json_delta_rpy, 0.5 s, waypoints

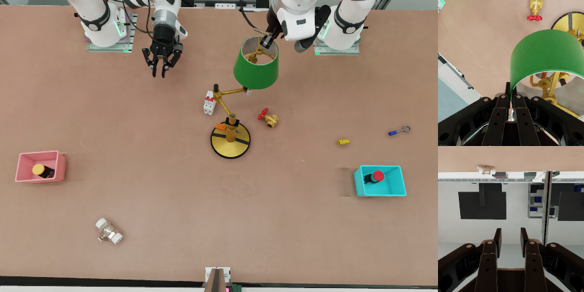R 328 -215 213, 99 -6 -12, 6 100 0, 29. L 327 138 382, -26 -11 -96, 84 -52 -17, 5. Camera 889 6 1027, -34 -1 -94, -1 100 0

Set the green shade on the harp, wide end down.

{"right": {"position": {"x": 0.1, "y": -0.3, "z": -0.1}}, "left": {"position": {"x": -5.5, "y": -8.6, "z": -2.0}, "rotation": {"roll": -2.4, "pitch": -0.3, "yaw": -1.4}, "grip": 0.00}}
